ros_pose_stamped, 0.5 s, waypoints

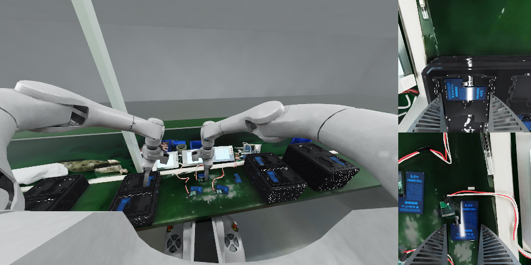R 297 -24 17, 0 1 -100, 100 3 0, 57. L 218 337 85, -5 32 -95, -99 -16 0, 79. Base. Camera -240 25 654, 88 -1 -48, -1 -100 0
right_pose: {position: {x: 0.2966, y: -0.0241, z: 0.0172}, orientation: {x: -0.697, y: -0.717, z: -0.004, w: 0.004}}
right_gripper: {position: 0.0566}
left_pose: {position: {x: 0.2183, y: 0.3374, z: 0.0850}, orientation: {x: -0.751, y: 0.640, z: 0.123, w: 0.105}}
left_gripper: {position: 0.0795}
base: {forward: 0.0000, left: 0.0000, turn_left: 0.000}

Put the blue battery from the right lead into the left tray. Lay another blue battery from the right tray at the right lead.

right_pose: {position: {x: 0.2883, y: -0.0376, z: 0.0479}, orientation: {x: -0.659, y: -0.752, z: -0.001, w: 0.006}}
right_gripper: {position: 0.0572}
left_pose: {position: {x: 0.2154, y: 0.3121, z: 0.1053}, orientation: {x: -0.711, y: 0.684, z: 0.118, w: 0.109}}
left_gripper: {position: 0.0797}
base: {forward: -0.0008, left: 0.0004, turn_left: 0.001}
